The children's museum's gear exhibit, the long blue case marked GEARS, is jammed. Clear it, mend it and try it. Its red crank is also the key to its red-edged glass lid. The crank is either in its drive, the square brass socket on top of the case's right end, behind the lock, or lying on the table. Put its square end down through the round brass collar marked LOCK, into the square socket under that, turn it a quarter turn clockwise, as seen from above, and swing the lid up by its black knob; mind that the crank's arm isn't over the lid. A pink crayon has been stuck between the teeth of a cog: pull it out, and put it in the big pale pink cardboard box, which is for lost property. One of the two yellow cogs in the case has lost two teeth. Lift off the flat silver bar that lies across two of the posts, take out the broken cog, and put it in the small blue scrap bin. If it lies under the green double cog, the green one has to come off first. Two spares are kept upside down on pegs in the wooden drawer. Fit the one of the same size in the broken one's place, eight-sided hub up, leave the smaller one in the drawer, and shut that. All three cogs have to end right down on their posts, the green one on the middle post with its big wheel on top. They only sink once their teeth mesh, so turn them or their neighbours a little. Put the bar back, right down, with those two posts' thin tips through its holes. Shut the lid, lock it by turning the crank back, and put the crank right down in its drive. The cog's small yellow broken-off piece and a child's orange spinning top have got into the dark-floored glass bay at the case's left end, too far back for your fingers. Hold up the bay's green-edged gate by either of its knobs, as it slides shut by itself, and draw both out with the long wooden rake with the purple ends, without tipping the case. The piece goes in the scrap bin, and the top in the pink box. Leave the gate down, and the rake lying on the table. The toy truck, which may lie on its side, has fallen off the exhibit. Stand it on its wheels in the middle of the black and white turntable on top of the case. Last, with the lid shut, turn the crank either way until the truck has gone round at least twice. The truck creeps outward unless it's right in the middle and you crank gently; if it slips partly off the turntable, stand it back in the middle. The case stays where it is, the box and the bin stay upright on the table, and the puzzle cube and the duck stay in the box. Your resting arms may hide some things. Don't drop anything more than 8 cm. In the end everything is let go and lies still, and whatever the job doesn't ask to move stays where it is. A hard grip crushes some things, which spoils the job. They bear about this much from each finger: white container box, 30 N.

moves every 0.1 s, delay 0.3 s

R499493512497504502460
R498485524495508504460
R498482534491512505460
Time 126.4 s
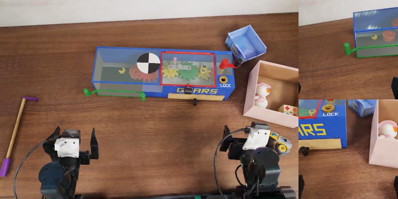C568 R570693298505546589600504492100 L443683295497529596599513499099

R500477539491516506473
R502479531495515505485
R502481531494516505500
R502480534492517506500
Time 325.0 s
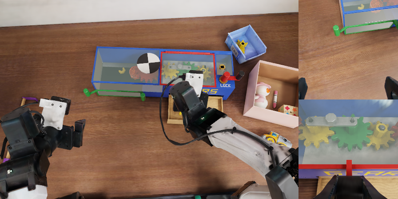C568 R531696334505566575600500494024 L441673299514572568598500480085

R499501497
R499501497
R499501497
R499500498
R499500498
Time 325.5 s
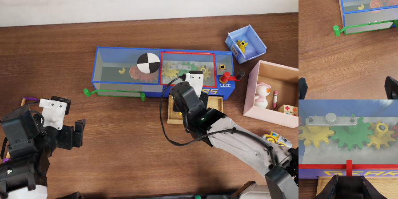C568 R531697334504565576600500495024 L441673299514572568598500480085

R499500498499499500523
R499500498499499500523
R500501497499500499512
R501500497
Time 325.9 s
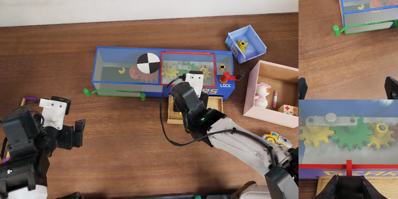C568 R530696334504565576600500495029 L441673299514572568598500480085

R502500498
R502500498
R502499499
R502498500
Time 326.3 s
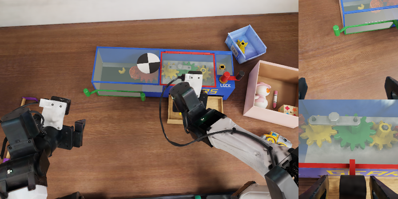C568 R530697333503566575600500496046 L441673299514572568598500480085

R502498500
R501498501
R501498501
R500498501
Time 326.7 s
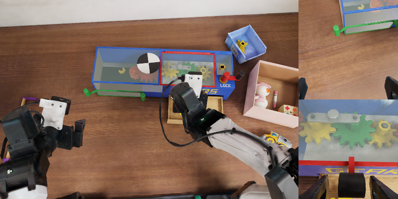C568 R530697333504566575600499496046 L441673299514572568598500480085

hold
hold
R499498500
hold
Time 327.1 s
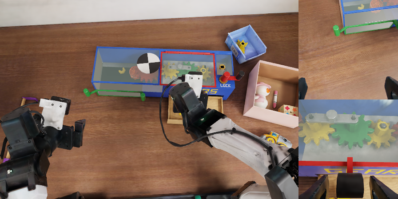C568 R530697333504566575600499495046 L441673299514572568598500480085

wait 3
R501479500503501501500
R501458500506502502500
R499447498508502503500
R498449496507502503500
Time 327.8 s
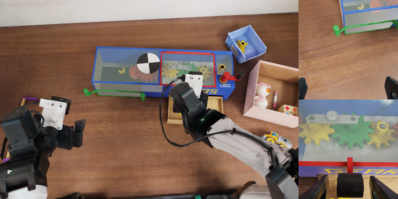C568 R531697332505566575600499495046 L441673299514572568598500480085

R504474482501501501500
R509492472498501501500
R509501474497501501500
R509511469496500503462
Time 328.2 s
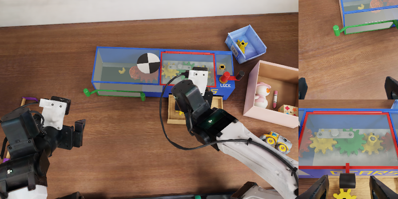C568 R531681329505563578600500494046 L441673299514572568598500480085

R508520464494499504462
R507522460493498506484
R503530467494499508500
R500540474495499509500
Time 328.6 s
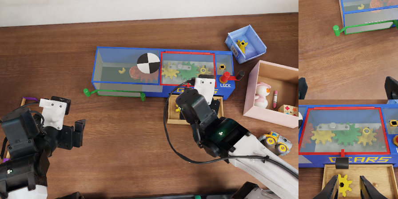C568 R534680318502564576600502495007 L441673299514572568598500480085

R500546479495499507500
R501547479493499505500
R502547480493499505500
R502547480493499504500
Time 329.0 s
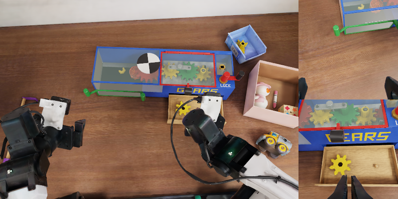C568 R536687310497566575599510495007 L441673299514572568598500480085

R502541482493498503500
R502536483494498502500
R502532485494498502500
R503531485494499502500
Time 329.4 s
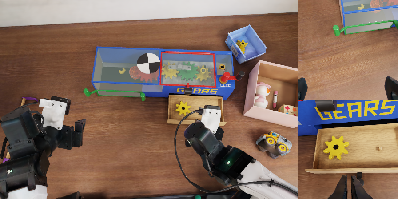C568 R537699305494569573599515495007 L441673299514572568598500480085

R502528487495499501500
R502525488495499501500
R503523488495499500500
R503522489495499500500
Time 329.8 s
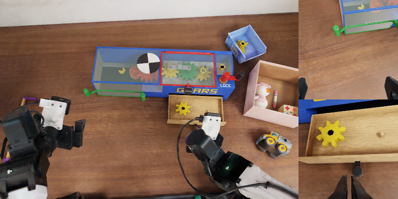C568 R537707302491570571598518495007 L441673299514572568598500480085

R502521490495498499500
R503520490495498499500
R503520490495498499500
R503518490495499499500
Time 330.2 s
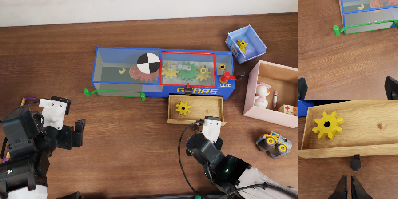C568 R537710300490571570598519494007 L441673299514572568598500480085

R502516491496499499500
R502514493496499499500
R503513494496499499500
R503512494496499498500
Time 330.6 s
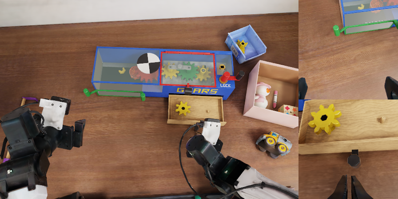C568 R538713299489571569598520495007 L441673299514572568598500480085

R503512494497499498500
R503509495497499499500
R502505497
R500502499
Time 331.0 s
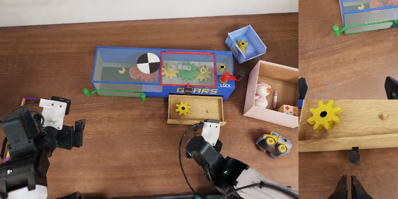C568 R538714298489572568598519495007 L441673299514572568598500480085

hold
hold
hold
hold
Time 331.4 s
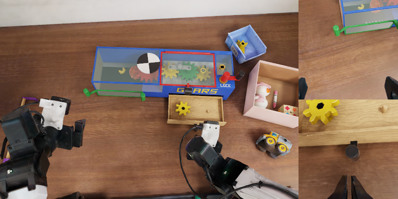C568 R538716297489574567598519495007 L441673299514572568598500480085

R505505507500500498500
R508510515500500497500
R506506525500500497500
R501500532501498498500
R495493531502497500500
R493488540504497501500
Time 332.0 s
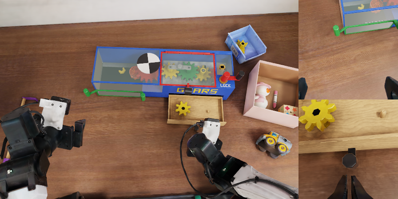C568 R539717301490573568598520493007 L441673299514572568598500480085

R495488545503497500500
R496489535503497500500
R496490533503497500500
R497491532503497500500
